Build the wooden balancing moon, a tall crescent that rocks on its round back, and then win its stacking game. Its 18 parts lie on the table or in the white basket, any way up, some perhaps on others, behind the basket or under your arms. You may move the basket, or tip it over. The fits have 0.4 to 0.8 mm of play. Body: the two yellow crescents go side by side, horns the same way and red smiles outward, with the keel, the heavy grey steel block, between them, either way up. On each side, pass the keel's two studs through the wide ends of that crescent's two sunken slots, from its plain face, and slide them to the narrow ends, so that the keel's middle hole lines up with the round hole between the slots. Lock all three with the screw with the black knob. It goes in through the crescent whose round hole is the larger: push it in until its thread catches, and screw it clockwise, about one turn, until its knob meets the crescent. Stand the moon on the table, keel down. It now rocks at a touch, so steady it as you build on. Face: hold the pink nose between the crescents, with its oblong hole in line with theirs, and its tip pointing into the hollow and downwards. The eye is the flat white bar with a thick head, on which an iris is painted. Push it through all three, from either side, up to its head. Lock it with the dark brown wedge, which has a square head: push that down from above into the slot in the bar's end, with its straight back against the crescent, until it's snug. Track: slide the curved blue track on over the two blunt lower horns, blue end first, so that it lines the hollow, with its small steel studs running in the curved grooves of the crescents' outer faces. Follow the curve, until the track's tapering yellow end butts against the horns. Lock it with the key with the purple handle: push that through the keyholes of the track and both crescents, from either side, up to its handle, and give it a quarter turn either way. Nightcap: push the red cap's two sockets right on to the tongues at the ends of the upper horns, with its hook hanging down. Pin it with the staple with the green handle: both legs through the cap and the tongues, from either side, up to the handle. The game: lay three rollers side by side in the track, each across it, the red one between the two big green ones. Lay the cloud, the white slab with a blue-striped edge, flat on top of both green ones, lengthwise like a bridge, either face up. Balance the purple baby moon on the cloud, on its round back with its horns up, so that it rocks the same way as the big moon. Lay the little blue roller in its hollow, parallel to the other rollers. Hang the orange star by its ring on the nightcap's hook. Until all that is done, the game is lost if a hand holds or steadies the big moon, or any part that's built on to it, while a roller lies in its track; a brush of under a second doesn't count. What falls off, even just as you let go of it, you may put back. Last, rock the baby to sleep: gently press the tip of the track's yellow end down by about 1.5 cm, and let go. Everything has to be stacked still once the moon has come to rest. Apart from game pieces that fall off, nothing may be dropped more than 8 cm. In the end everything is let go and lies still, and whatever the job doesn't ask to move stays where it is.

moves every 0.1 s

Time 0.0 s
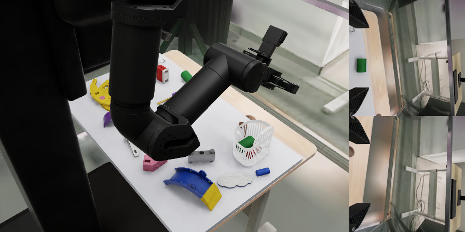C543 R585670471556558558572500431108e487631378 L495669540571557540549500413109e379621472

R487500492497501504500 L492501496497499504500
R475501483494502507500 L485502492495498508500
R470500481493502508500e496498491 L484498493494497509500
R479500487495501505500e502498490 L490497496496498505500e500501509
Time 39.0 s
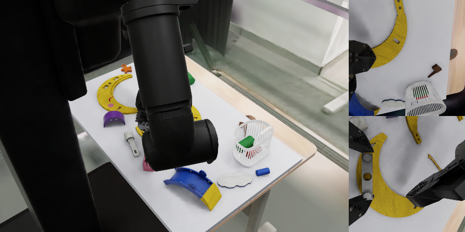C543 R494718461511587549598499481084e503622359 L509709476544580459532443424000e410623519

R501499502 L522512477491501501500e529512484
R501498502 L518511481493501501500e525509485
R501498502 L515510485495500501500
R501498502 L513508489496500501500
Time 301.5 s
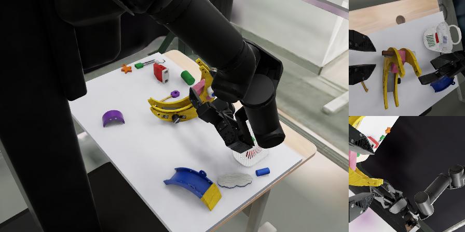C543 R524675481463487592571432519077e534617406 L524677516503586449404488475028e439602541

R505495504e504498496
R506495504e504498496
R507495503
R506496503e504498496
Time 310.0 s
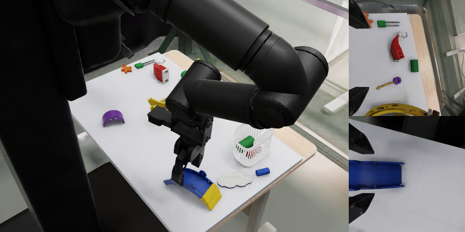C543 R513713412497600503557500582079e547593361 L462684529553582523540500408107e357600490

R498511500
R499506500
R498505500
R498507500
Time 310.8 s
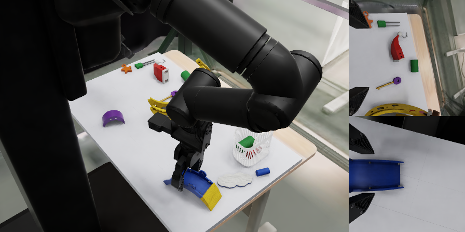C543 R513718412497600503557500582079e546596363 L462684529553582523540500408107e357600490

R498502500
hold
hold
hold
R499500500500500500460
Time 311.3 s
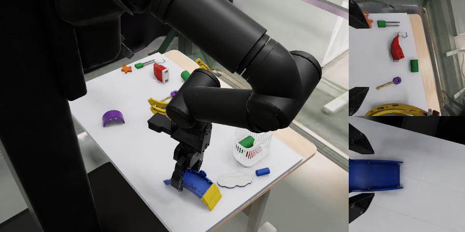C543 R512719412497600503557500582075e546596363 L462684529553582523540500408107e357600490

R499500500500500500460
R499500500500500500460
R500501500500500500460
R500500500500500500460
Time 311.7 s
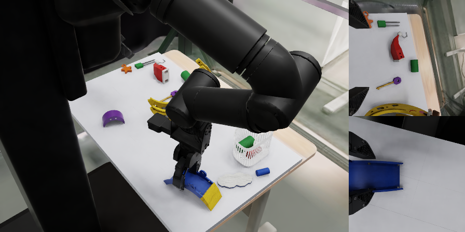C543 R512719412497600503557500582061e546596363 L462684529553582523540500408107e357600490

R500500500500500500460
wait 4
R499488501500501501490
R499475502500502502490
R501477507502506506490
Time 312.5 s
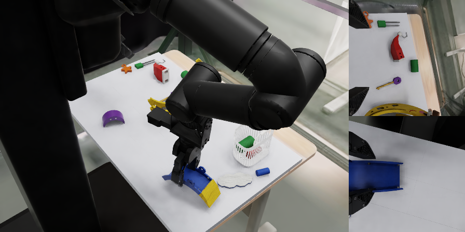C543 R511713413493600503559502580061e547593361 L462684529553582523540500408107e357600490

R501484511503509509490
R502489514503512510490
R501491516504513512490
R502493515504513512490
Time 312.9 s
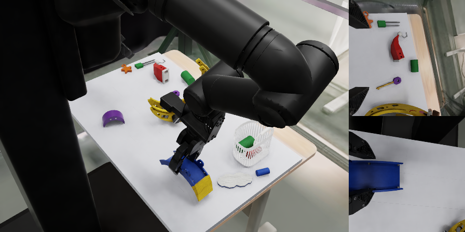C543 R509708418477597510571510570061e547587356 L462684529553582523540500408107e357600490

R503495513504513511490
R501494514504513512490
R501494513503514512490
R502495513503513512490
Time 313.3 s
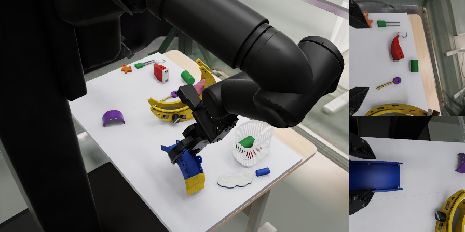C543 R508706424464591520580519557061e547585354 L462684529553582523540500408107e357600490

R500495513504513512490
R500495512503513512490
R500494512503513513490
R500494513504513513490
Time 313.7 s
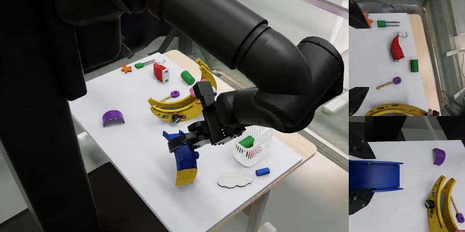C543 R507703431451580535584534541061e546585353 L462684529553582523540500408107e357600490

R500495512503513512490
R498496511503513513490
R497495514504513513490
R497495513503513513490
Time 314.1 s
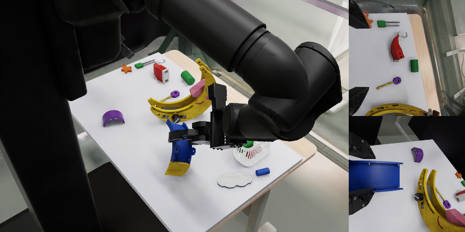C543 R506700437445567549583549527061e545587353 L462684529553582523540500408107e357600490

R497494513503512513490
R497495513504512513490
R497495513504513513490
R496495512503513513490
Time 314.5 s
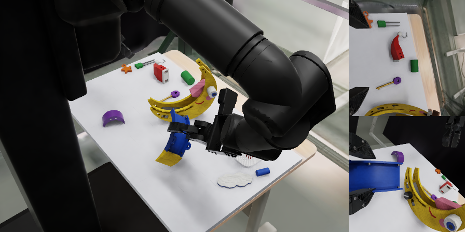C543 R505697443444553563576563515061e543591353 L462684529553582523540500408107e357600490

R495494513503512513490
R495494514504512513490e489514498 L501501489493499496500
R496494514504513513490e488515498 L502501478486498492500
R496495513503513514490 L499503476484497491500
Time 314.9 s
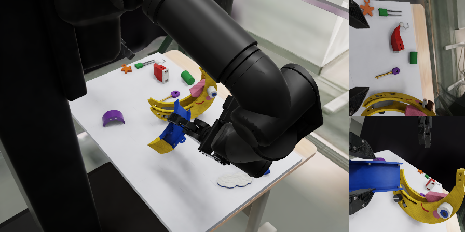C543 R504694449448539576564576505061e539596353 L464684523559579513541484410107e356598487

R495495513503512514490 L499503477484497491500
R496494514504513513490 L499504476484497491500
R495494513504513513490 L499503476484496491500
R494494513504512513490 L499503476484496491500
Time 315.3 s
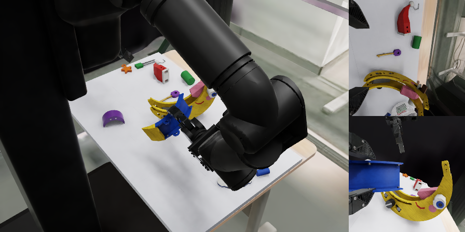C543 R503692454456527586550586499061e535600353 L465684513569572499540460417107e355597482

R495494514504512513490 L499503476484497491500
R496494514504513513490 L500504475483497491500
R496494513504513513490 L500504475483497491500
R495493513504513514490 L501504475484497491500
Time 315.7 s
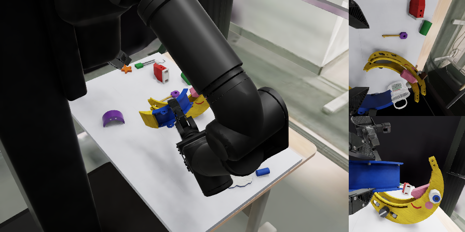C543 R502689460469514594533594496061e530606354 L465684503579559486536436432107e355597478

R495493514504513514490 L502503475484497490500
R495493514504512513490 L502502475483497490500
R495493514504512513490 L501503476483497491500
R496493514504513513490 L502503476484497491500
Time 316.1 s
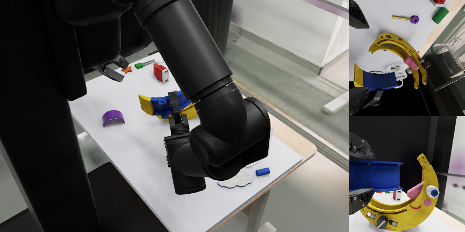C543 R501686467488504599511599497061e523612355 L466684491588540476526415454107e357600474

R496493514504513514490e476514500 L503503475484497490500
R496495509503507508490 L503502475483497490500
R498498503501502502490 L503503476483497491500
L502503486491498495500
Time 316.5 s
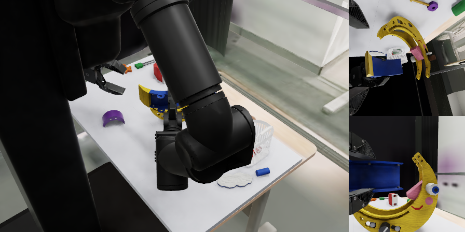C543 R500685470497500600501600500061e518615355 L467684481594522473515404475107e361605472

L502503487492499495500
L502500485490499493500
L502502484490498495500
L502502492494499497500
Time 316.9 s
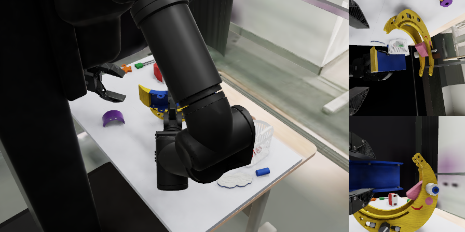C543 R500685470497500600501600500061e518615355 L467685476596511473508401487107e364607470

L501501493495499497500
L501500493495499497500
L501501491495499497500
L502501493495500497500
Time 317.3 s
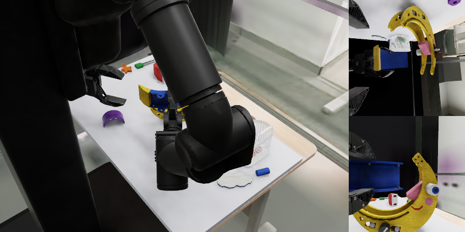C543 R500685470497500600501600500061e518615355 L468684473596506473504400493107e365609469

L502501493495500497500e503505507
L502501493495499497500e503505507
L500502493496500498500
L500501497
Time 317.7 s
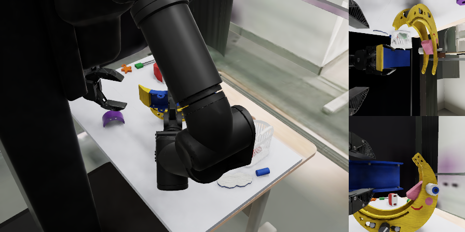C543 R500685470497500600501600500061e518615355 L468685470597500474500400500107e367611471

hold
hold
hold
L506500498500500500483
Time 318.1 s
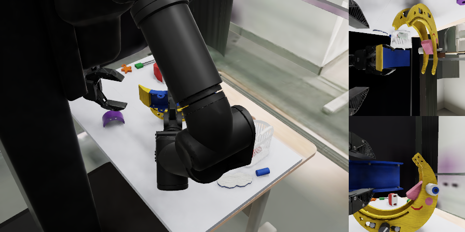C543 R500685470497500600501600500061e518615355 L468685470597500474500400500106e367611471

L512500497500500500483
L517499496500500499474
L517499496500499499482
L516499495500500500490
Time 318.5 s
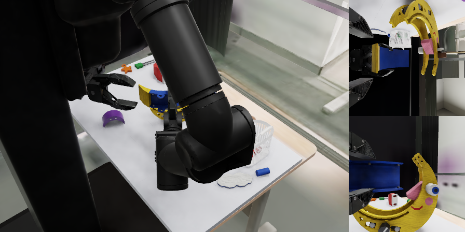C543 R500685470497500600501600500061e518615355 L474685469597500475500400500081e369613470

L514499496e503503504
L512498498e502503507
L506499498
L505500498
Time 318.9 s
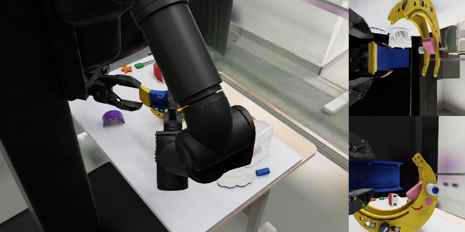C543 R500685470497500600501600500061e518615355 L478685468597500474500400501079e370614471

L506500499
L508500499
L508500498
L507499498e501502506
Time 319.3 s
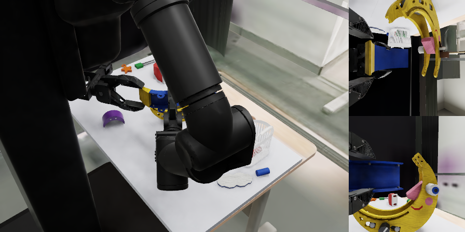C543 R500685470497500600501600500061e518615355 L481685468597500475500400500079e371615471

L504500498e499501506
hold
hold
hold
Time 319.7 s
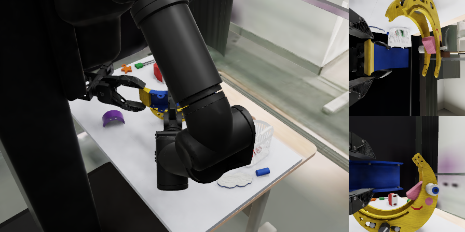C543 R500685470497500600501600500061e518615355 L481685467597500474500400500079e371615472

L500500500501500500460
L500500500501500500460
L500500499500500500460
L500500499500500500460
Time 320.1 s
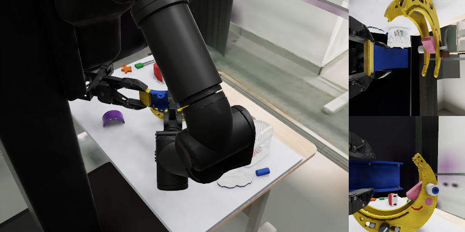C543 R500684470497500600501600500061e518615355 L481685467597500475500400500061e371615472

L500500499500500500460
L500500499500500500460
hold
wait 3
R500500500500500500519
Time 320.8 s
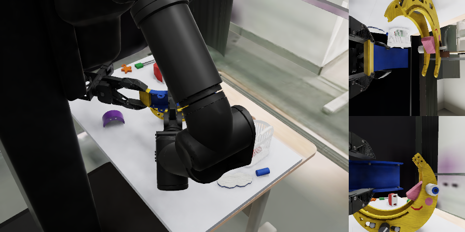C543 R500684470497500600501600500061e518615355 L481685467597500475500400500061e371615472

R500500500500500500519
R500500500500500500516
R500500500500500500507
hold
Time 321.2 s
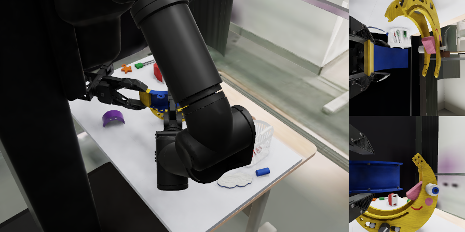C543 R500684470497500600501600500078e518615355 L481685467597500475500400500061e371615472

hold
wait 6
R500500488
R501500477
R501502472
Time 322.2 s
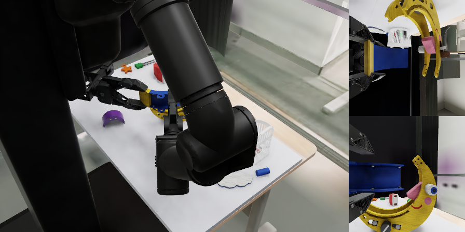C543 R501684464496499600501600501078e518613353 L481685467597500475500400500061e371615472

R500502477
R499502481
R499501484
R500501487
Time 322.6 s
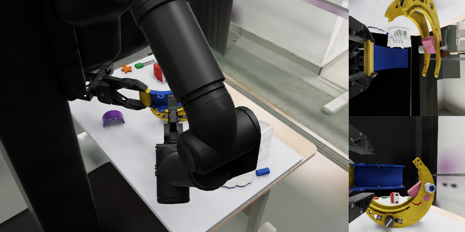C543 R501684457496500600501600500078e519610350 L481685467597500475500400500061e371615472

R500501490
R499501491
R499501491
R499502491
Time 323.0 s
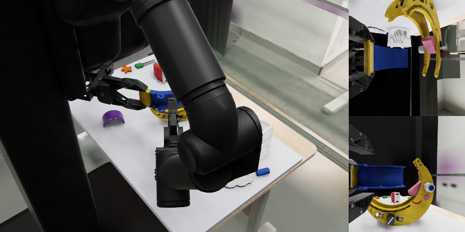C543 R501684455496500600501600500078e519609349 L481685467597500475500400500061e371615472

R500502491
R500502493
R500502496
R499501499
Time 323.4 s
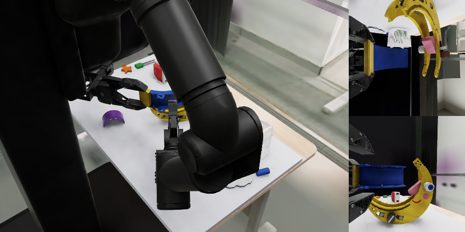C543 R501684452497500600501600500078e519609348 L481685467597500475500400500061e370615473

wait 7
R505499503500499493500 L495500514507501504490
R510499506501498485500 L490500527513502508490
R513498508502497481506 L487498535517503510490
R513498510501497481506 L487498533517503510490
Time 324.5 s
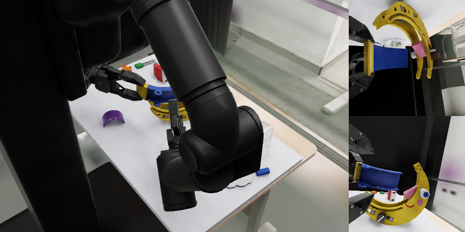C543 R504684454493500600522597501081e520609349 L478685478595516474512402482061e365610477

R514498510501497481508 L487497533516503509490
R513498510501497481505 L487498533516503509490
R513498509501498481506 L487498533516504509490
R513497510502498482500 L487497533516504510490
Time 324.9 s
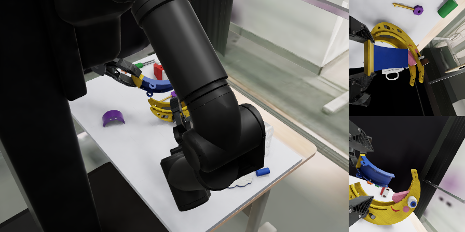C543 R509683458490501599548588504088e521610351 L472685491590535476524412460061e359603483

R513498509501497482506 L488498534517503510490
R513498510501497481500 L488497533517503509490
R513498509501497481505 L487498532516504510490
R513499510501497481500 L488498533516504510490
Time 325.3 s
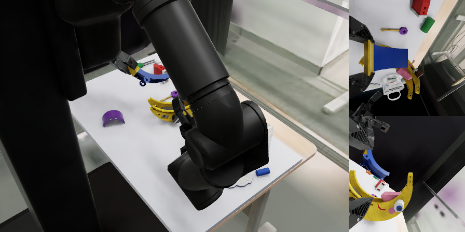C543 R514683461486504599570571507094e522611353 L467685505583553482534428440061e355596489

R514498510502497481506e500504505 L489497534517504509490e495489509
R514498510502497481500e500504505 L488497534517503509490e495490508
R516499509501498481506 L488497534516503510490
R515498509501498481500 L488498533516503510490
